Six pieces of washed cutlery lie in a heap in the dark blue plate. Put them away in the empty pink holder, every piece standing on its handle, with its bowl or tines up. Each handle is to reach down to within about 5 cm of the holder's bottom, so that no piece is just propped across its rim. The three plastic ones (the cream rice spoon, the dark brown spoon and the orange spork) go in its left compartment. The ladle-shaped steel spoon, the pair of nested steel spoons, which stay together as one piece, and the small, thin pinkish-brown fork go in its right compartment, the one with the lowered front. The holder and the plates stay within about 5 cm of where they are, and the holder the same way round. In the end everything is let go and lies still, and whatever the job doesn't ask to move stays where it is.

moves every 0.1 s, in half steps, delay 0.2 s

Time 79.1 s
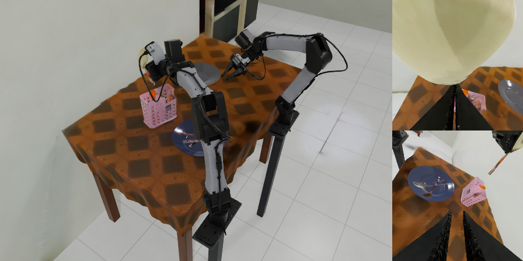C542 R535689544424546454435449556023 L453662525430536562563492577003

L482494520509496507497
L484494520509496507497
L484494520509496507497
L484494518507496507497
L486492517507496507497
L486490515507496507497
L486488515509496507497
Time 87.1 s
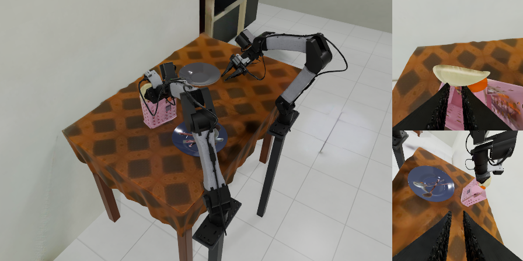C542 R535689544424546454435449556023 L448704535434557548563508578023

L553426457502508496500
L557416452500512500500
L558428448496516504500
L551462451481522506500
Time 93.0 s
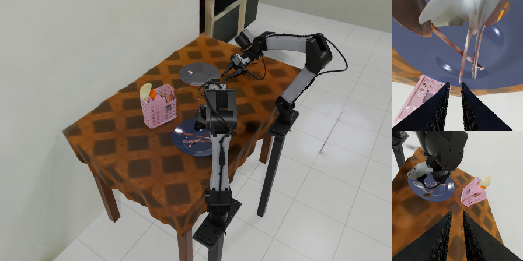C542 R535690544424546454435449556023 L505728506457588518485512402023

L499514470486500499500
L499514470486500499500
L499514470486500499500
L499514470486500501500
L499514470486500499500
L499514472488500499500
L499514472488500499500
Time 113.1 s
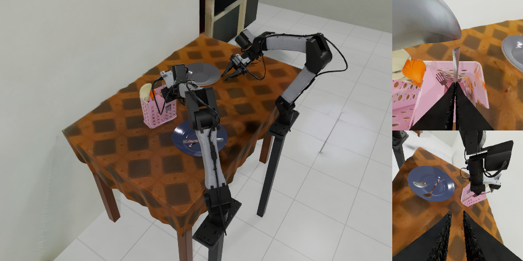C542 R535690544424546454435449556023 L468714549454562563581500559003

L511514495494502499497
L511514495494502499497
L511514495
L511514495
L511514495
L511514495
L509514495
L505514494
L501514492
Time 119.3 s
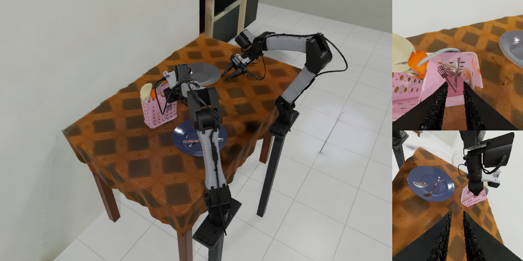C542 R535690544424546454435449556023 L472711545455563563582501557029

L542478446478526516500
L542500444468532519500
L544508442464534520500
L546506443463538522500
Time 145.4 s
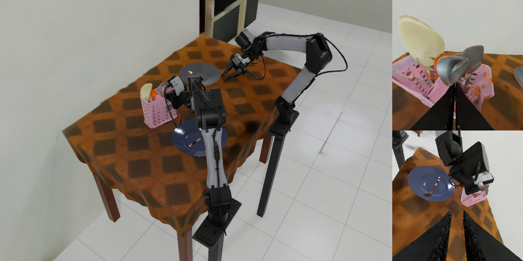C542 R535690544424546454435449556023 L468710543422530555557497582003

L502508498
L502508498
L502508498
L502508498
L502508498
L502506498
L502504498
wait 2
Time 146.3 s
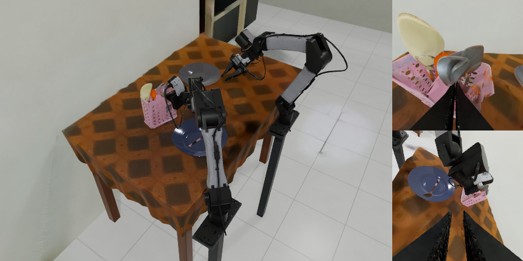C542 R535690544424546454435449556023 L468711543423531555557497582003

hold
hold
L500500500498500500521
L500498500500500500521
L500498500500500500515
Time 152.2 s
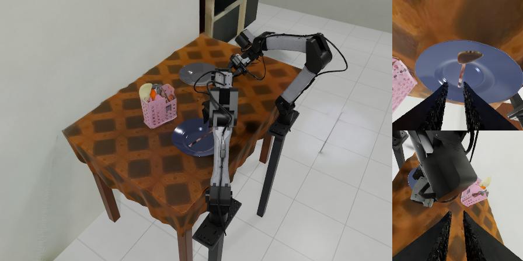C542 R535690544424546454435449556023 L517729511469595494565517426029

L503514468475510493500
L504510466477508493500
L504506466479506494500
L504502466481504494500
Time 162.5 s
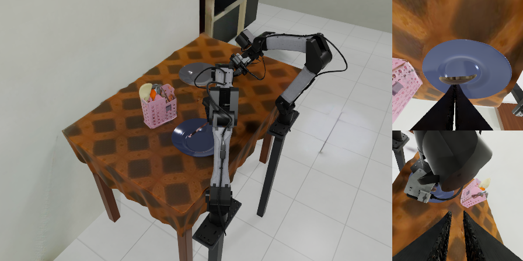C542 R535689544424544453435449556024 L518723510472596498559515421002

R499506506 L502452504512500497498
R499506506 L503450506514500497498
R501506506 L501450508514500497498
R501506506 L501450508514500499498
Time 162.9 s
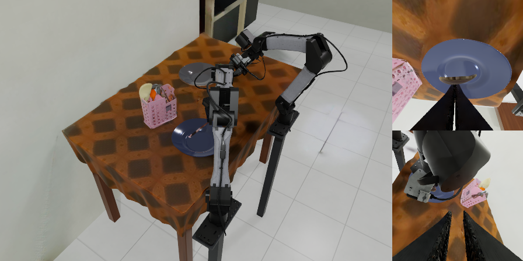C542 R535689544424544453435449556024 L518723510472596497559515421002

R501506506 L501450508514500499498
R499506506 L501450508514500499498
R499506506 L501450508514500497498
R499506506 L503450508514500497498
R499506506 L503452506514500497498
R499506506 L501452506514500499498
R499506506 L501454508514500499498
R501506506 L501456506512500499498
R501506506 L503458506512500499498
R501506506 L503458506512500499498
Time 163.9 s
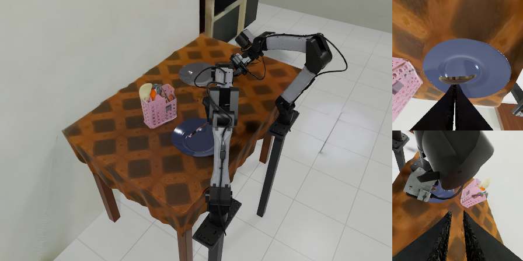C542 R535689544424544453435449556024 L518722510472596498559516421002

R499506506 L501458506512500499498
R499506506 L501458506512500497498
R499506506 L501458506512500497498
R499506506 L503458506512500499498
R499506506 L501458506512500499498
R499506506 L501458506512500499498
R501506506 L501458506512500499498
R501506506 L497474506510496499498
R500504504 L493490505508494499498
R500504504 L487474507514486499498
R500504504 L481458506522480498498
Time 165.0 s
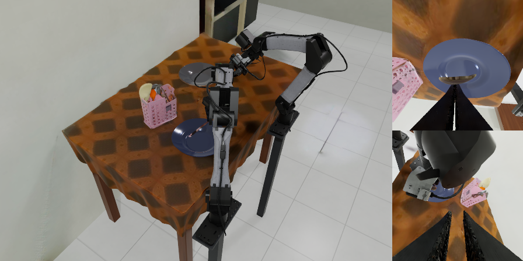C542 R535689544424545453435449556024 L518722510472596498559516421002

R500504504 L473428509532472497498
R500504502 L466406513543466496498
R500504504 L464394516547464495498
R500502504 L464398514549462493498
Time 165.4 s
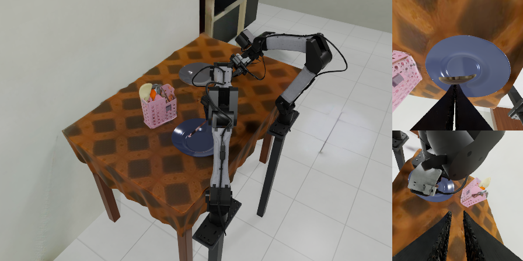C542 R535689544424545454435449556024 L516718510472596502566521428002

R500502504 L466404515547462493498
R500502504 L466408515547462493498
R500504504 L466406519547462491498
R500502504 L466404520549462491498
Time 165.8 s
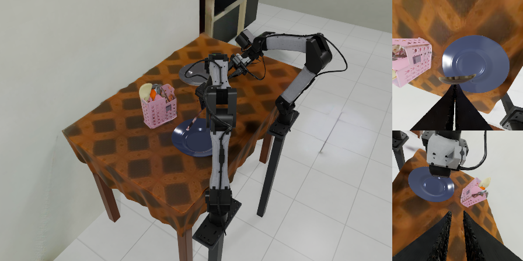C542 R535689544424545454435449556024 L511703510473595517578532446002

L463400522551460489498
L463394524553462490498
L455394527557462490498
L448396531559462490498
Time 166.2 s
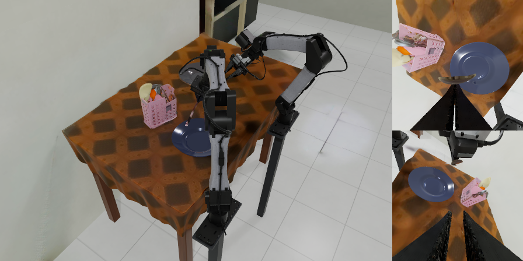C542 R535689544424545454435449556024 L505693510472592527587536467002

L440406532561462490498
L434420531562464488498
L430432531560466488498
L430432535562468488498
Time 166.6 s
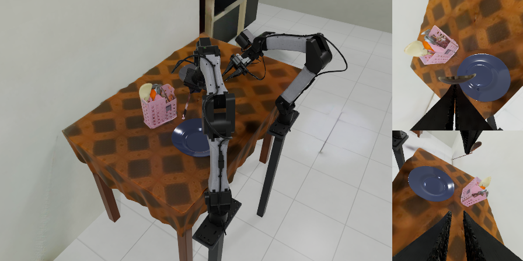C542 R535689544424546454435449557024 L497682512468586540592538492002

L429428541563468491498
L431422541565470491498
L431418541567470493498
L430414539569472495498
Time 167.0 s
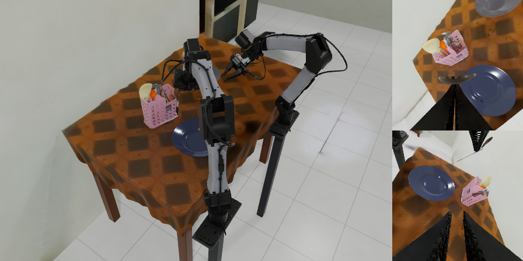C542 R535690544424546454435449557024 L487679512465580549593533513002

L428412537571472495498
L428408537573472498498
L427406543573474498498
L430404549574476500498
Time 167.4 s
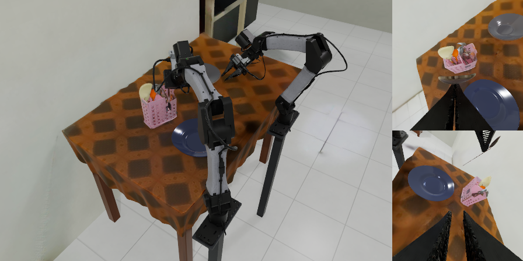C542 R535689544424546454435449556024 L475675514458569559590523536002

L436408556572480502498
L446416557568482503498
L454422555560486504498
L467436547548492505498
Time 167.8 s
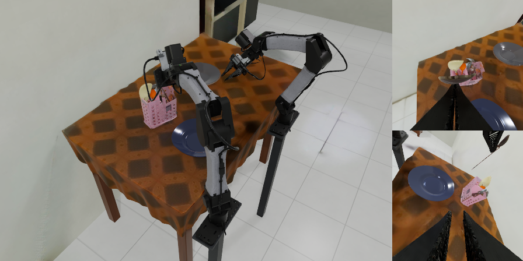C542 R535689544424546454435449556024 L466671517452557567585512551002

L467450543540492504498
L468468541534494504498
L468476541530494503498
L468480539528494503498
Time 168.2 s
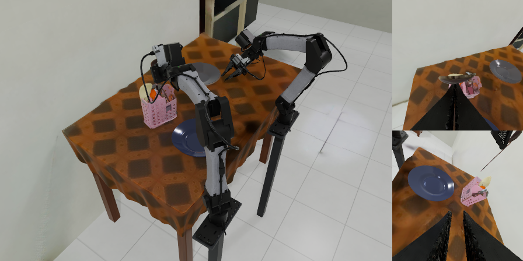C542 R535689544424546454435449556024 L462663522448542574582501557002

L470478535528494503498
L475476530524494505498
L475474528524494505498
L475476530524494505498
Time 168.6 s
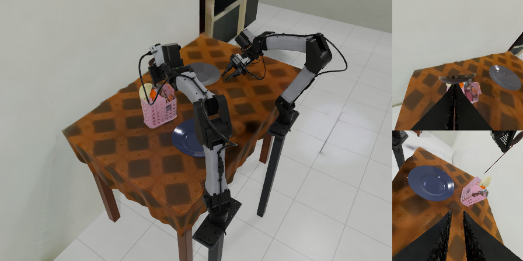C542 R535689544424546454435449556024 L459663525446538576581497559002

L475478528522496504498
L477478524520496504498
L480476520518496504498
L482474518517496506498
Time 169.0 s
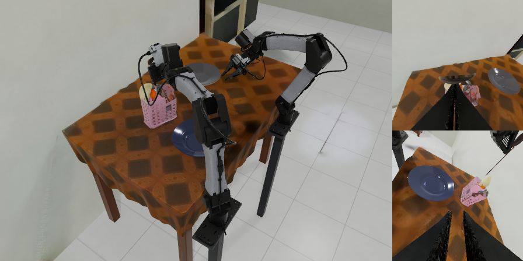C542 R535689544424546454435449556024 L458663527446535576580494559002

L482476516517498506498
L482476516515498506498
L482478516515498506498
L484480516514498505498
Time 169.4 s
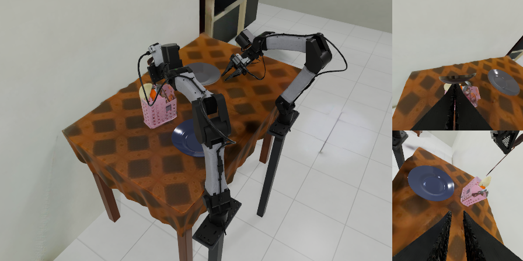C542 R535689544424546454435449556024 L458663527446534577580493560002

L484480516514498505498
L484480516514498505498
L484480516514498505498
L484480516514498505498
L486480515514498505498
L489476509512498505498
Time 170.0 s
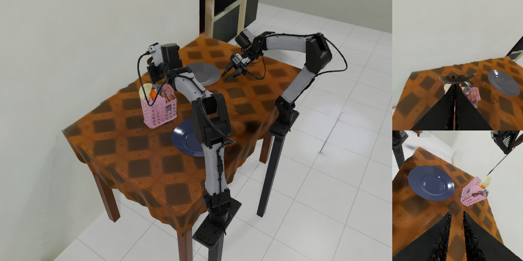C542 R535689544424546454435449556024 L458663528446534577580493560002

L493476505512498503498
L496478504510498503498
L496480504508500503498
L498482502506500503498
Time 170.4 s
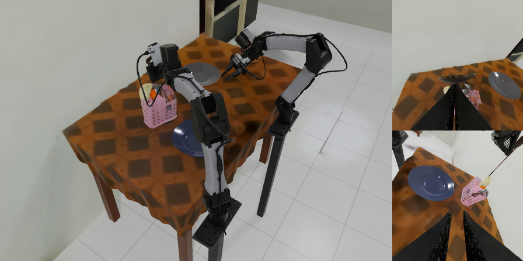C542 R535689544424546454435449556024 L456662529445531577580492560002

L498484502506500503498
L498484502506500503498
L498484502506500503498
L498484502506498503498
L498484502506498503498
L498484502506500503498
L498484502506500503498
L498484502506500503498
L500504504502500500498
L500524504496498498498
L501552506490500495498
L503578508485500492498
L503598510481500492498
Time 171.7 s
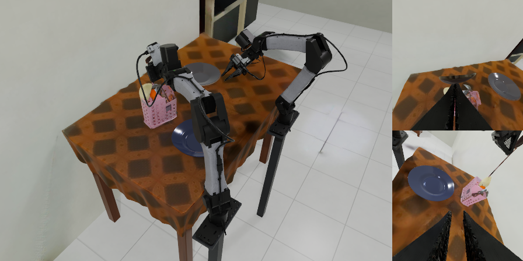C542 R535689544424546454435449556024 L456663529445531577580492560002

L504602515481500492498
L506600517481502492498
L506596519483502492498
L506594517483502492498
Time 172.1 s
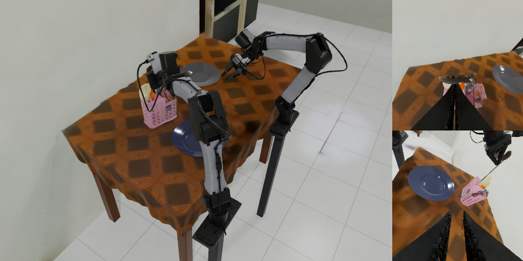C542 R535689544424546454435449556024 L456677530446541574579495561002

L508590517483502492498
L509566513488502495498
L511556511490502497498
L511548511492502497498
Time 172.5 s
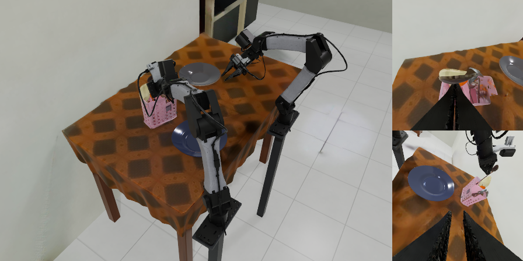C542 R535689544424546454435449556024 L455689532448548570579497561002

L511538509494502497498
L511540511492502497498
L511536511494502497498
L511530509
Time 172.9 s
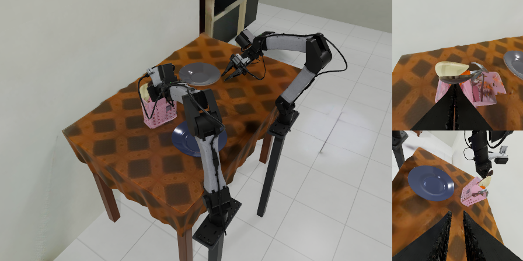C542 R535689544424546454435449556024 L455697533449553568579498561002

L511526509496502500498
L511522509496502500498
L511524511
L511524511496502500498
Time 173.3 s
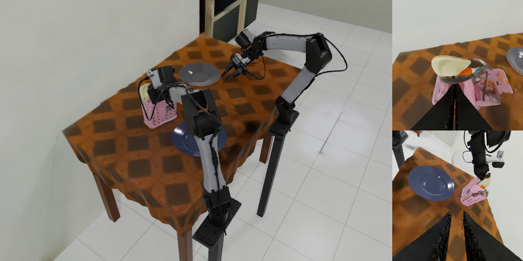C542 R535689544424546454435449556024 L455701533450555566579499561002

L511520511
L511518511496502500498
L511510509
L511506509
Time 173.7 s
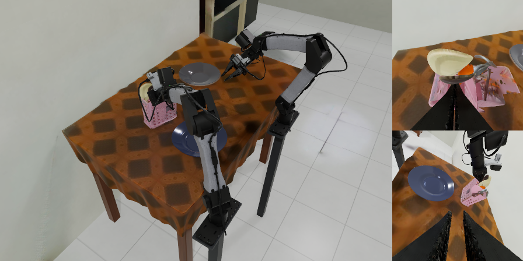C542 R535689544424546454435449556024 L454704534450557565579499561002

L511502509
L511500509
L511500509
L511500509
L511500509
L511500509
L509498509
L505498507
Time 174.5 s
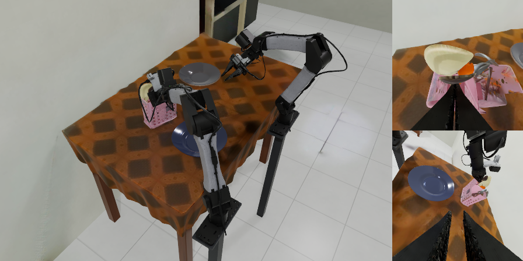C542 R535689544424546454435449556024 L455705534450558565579500561002

hold
hold
hold
L498498500500498500522
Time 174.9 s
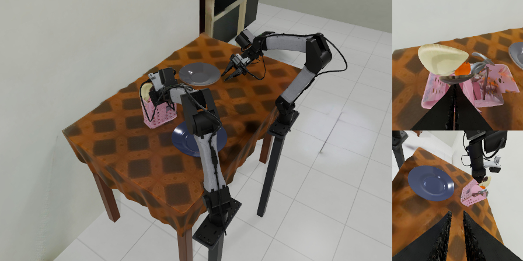C542 R535689544424546454435449556024 L456705535451558565580500560002

L498498500500498500522
L498498500500498500515
hold
hold
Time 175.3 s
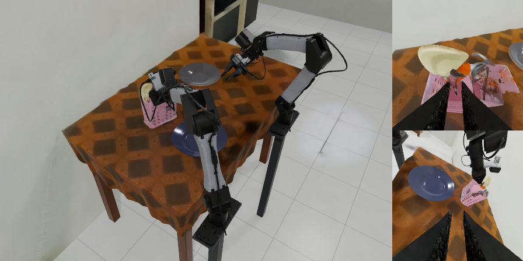C542 R535689544424546454435449556024 L456705535451557566580500560023

hold
hold
hold
hold
L502502500
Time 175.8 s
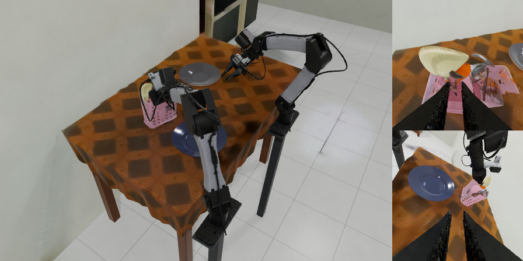C542 R535689544424546454435449556024 L456705535450557565580500561023

L502494498498500498500
L504488496496500496500
L509474487496502496500
L516466478496502496500
L528456463498504496500
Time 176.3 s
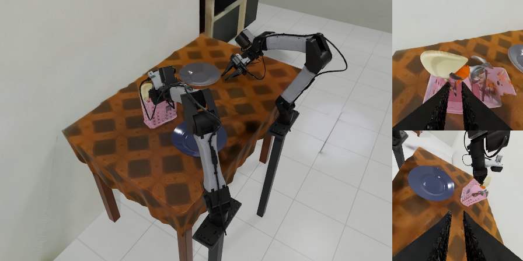C542 R535689544424546454435449556024 L456703536450557565579499561023

L537434452502506498500
L547418433510508501500
L555420419512508503500
L543442436510508503500
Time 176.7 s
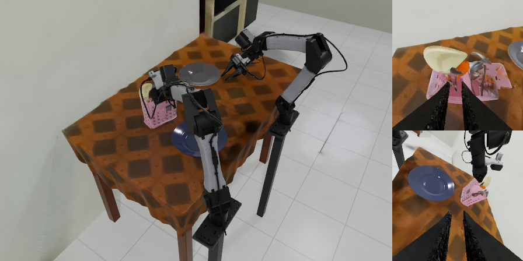C542 R535689544424546454435449556024 L458702532451560564579500561023

L541460440512510505500
L541474440511512507500
L543482432509512507500
L533462457513512509500
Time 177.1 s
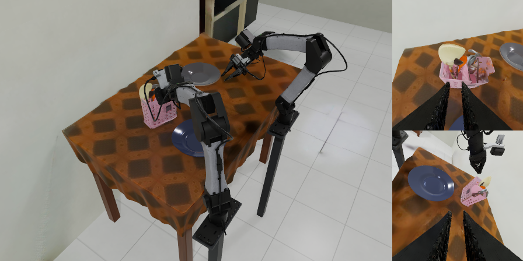C542 R535689544424546454435449556024 L464696522452558566580499560023

L529452471517512510500
L527460473515512510500
L530474467511512507500
L527472471511512507500
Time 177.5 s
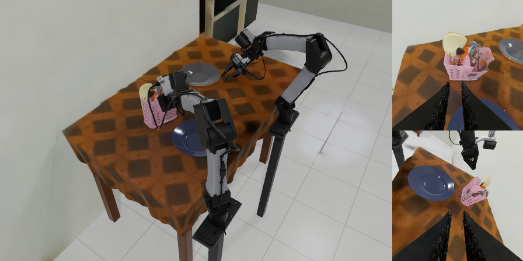C542 R535689544424546454435449556024 L468696514452556567581500559023

L525470476511512507500
L522470480511512507500
L522472482511512507500
L522474480512512505500
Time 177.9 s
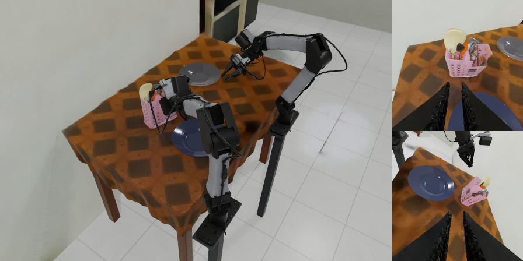C542 R535689544424546454435449556024 L470696510452555568582501557023

L522474480510510505500
L520474482510510505500
L517472488510510505500
L515476490510510505500
